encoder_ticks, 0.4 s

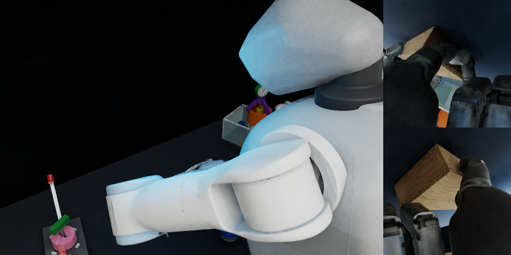R joints 105 -81 -63 119 -99 -28 -25, 298 -262 22, 11 32 -94, -95 31 -1, 77, tips -64 -48 200, -64 -139 201, -27 -76 98, -7 -80 92, 11 -87 83. L joints 68 -23 -14 91 -95 -9 -24, 341 -130 23, -15 -48 -86, 95 -31 1, 14, tips -44 84 193, -44 107 194, -22 76 100, -3 78 94, 16 85 83. Camera -194 547 797, 63 -56 -55, -66 -75 0
3247,1130,1333,3398,927,1725,1764,77,-64,-48,200,-64,-139,201,-27,-76,98,-7,-80,92,11,-87,83,2823,1790,1888,3079,972,1945,1777,14,-44,84,193,-44,107,194,-22,76,100,-3,78,94,16,85,83

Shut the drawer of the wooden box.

3250,1124,1336,3403,926,1732,1764,95,-67,-40,198,-69,-147,199,-27,-76,98,-7,-80,92,11,-87,83,2822,1790,1887,3081,971,1945,1775,32,-48,77,197,-47,114,196,-22,76,100,-3,78,94,16,85,83
